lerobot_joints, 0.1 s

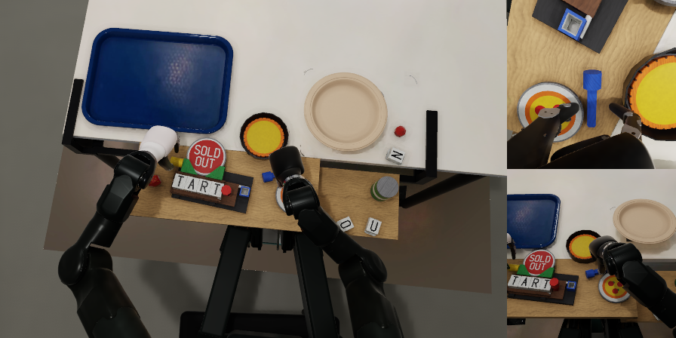R joints -49 -3 36 10 -74 27 63, 487 19 50, -3 5 -100, 93 36 -1, 38, tips 0 97 183, 1 149 181, -8 100 123, -30 101 120, -51 110 120. L joints -43 45 -29 10 38 0 -52, 493 299 57, -20 -23 -95, 98 -9 -19, 40, tips 12 105 185, 12 158 185, 14 106 127, 37 110 123, 59 116 121. Camera 226 54 1233, 22 2 -98, 9 -100 0
{"right_j1.pos": -49.1, "right_j2.pos": -2.8, "right_j3.pos": 36.1, "right_j4.pos": 9.6, "right_j5.pos": -73.7, "right_j6.pos": 27.1, "right_j7.pos": 63.2, "right_grip.pos": 54, "right_thumb_x.pos": -0.4, "right_thumb_y.pos": 97.3, "right_thumb_z.pos": 183.1, "right_index_x.pos": 0.7, "right_index_y.pos": 148.5, "right_index_z.pos": 181.0, "right_middle_x.pos": -7.9, "right_middle_y.pos": 100.3, "right_middle_z.pos": 123.4, "right_ring_x.pos": -29.8, "right_ring_y.pos": 100.9, "right_ring_z.pos": 120.1, "right_little_x.pos": -51.3, "right_little_y.pos": 110.0, "right_little_z.pos": 120.0, "left_j1.pos": -43.1, "left_j2.pos": 45.1, "left_j3.pos": -29.0, "left_j4.pos": 10.4, "left_j5.pos": 38.4, "left_j6.pos": 0.0, "left_j7.pos": -52.3, "left_grip.pos": 55, "left_thumb_x.pos": 12.3, "left_thumb_y.pos": 104.6, "left_thumb_z.pos": 185.0, "left_index_x.pos": 12.1, "left_index_y.pos": 158.4, "left_index_z.pos": 185.3, "left_middle_x.pos": 14.4, "left_middle_y.pos": 105.7, "left_middle_z.pos": 127.1, "left_ring_x.pos": 36.8, "left_ring_y.pos": 110.2, "left_ring_z.pos": 123.1, "left_little_x.pos": 58.9, "left_little_y.pos": 116.0, "left_little_z.pos": 120.7}

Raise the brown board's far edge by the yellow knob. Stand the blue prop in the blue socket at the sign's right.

{"right_j1.pos": -48.2, "right_j2.pos": -0.8, "right_j3.pos": 33.2, "right_j4.pos": 9.8, "right_j5.pos": -76.1, "right_j6.pos": 25.3, "right_j7.pos": 64.2, "right_grip.pos": 62, "right_thumb_x.pos": -0.4, "right_thumb_y.pos": 97.5, "right_thumb_z.pos": 183.1, "right_index_x.pos": 0.7, "right_index_y.pos": 148.3, "right_index_z.pos": 181.0, "right_middle_x.pos": -7.9, "right_middle_y.pos": 100.3, "right_middle_z.pos": 123.4, "right_ring_x.pos": -29.7, "right_ring_y.pos": 100.9, "right_ring_z.pos": 120.0, "right_little_x.pos": -51.3, "right_little_y.pos": 110.0, "right_little_z.pos": 120.0, "left_j1.pos": -43.1, "left_j2.pos": 45.1, "left_j3.pos": -29.0, "left_j4.pos": 10.4, "left_j5.pos": 38.4, "left_j6.pos": 0.0, "left_j7.pos": -52.3, "left_grip.pos": 64, "left_thumb_x.pos": 12.2, "left_thumb_y.pos": 105.2, "left_thumb_z.pos": 184.8, "left_index_x.pos": 12.1, "left_index_y.pos": 157.9, "left_index_z.pos": 185.3, "left_middle_x.pos": 14.4, "left_middle_y.pos": 105.7, "left_middle_z.pos": 127.1, "left_ring_x.pos": 36.8, "left_ring_y.pos": 110.2, "left_ring_z.pos": 123.0, "left_little_x.pos": 58.9, "left_little_y.pos": 116.0, "left_little_z.pos": 120.7}
